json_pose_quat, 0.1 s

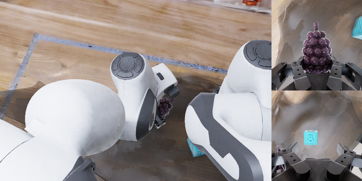R 490 -119 190, 0 0 -100, -87 -49 0, 85. L 546 63 66, 15 -16 -98, -71 -70 0, 44. Camera 107 11 1045, 45 10 -89, 22 -98 0
{"right": {"position": [0.490, -0.119, 0.190], "rotation": [0.001, -0.863, 0.504, 0.001], "gripper": 0.085}, "left": {"position": [0.546, 0.063, 0.066], "rotation": [0.045, 0.917, -0.383, 0.101], "gripper": 0.044}}

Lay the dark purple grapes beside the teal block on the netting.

{"right": {"position": [0.490, -0.119, 0.189]}, "left": {"position": [0.546, 0.065, 0.055], "rotation": [0.045, 0.917, -0.382, 0.101], "gripper": 0.004}}
